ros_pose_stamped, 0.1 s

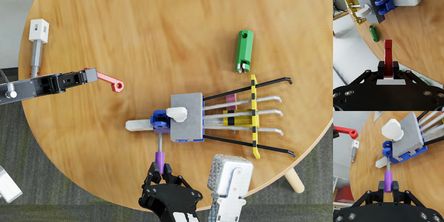R 418 18 42, 73 50 -46, 5 -71 -70, 12. L 538 117 129, 43 -68 -60, 23 72 -65, 11. Camera 309 -208 715, 28 31 -91, 10 -95 -29
right_pose: {position: {x: 0.4176, y: 0.0181, z: 0.0417}, orientation: {x: -0.844, y: 0.130, z: -0.380, w: 0.356}}
right_gripper: {position: 0.0120}
left_pose: {position: {x: 0.5381, y: 0.1168, z: 0.1291}, orientation: {x: 0.027, y: 0.893, z: -0.372, w: 0.251}}
left_gripper: {position: 0.0112}

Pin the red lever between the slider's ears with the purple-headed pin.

right_pose: {position: {x: 0.4176, y: 0.0181, z: 0.0418}, orientation: {x: -0.844, y: 0.130, z: -0.380, w: 0.356}}
right_gripper: {position: 0.0000}
left_pose: {position: {x: 0.5328, y: 0.1087, z: 0.1286}, orientation: {x: 0.104, y: 0.883, z: -0.374, w: 0.264}}
left_gripper: {position: 0.0000}
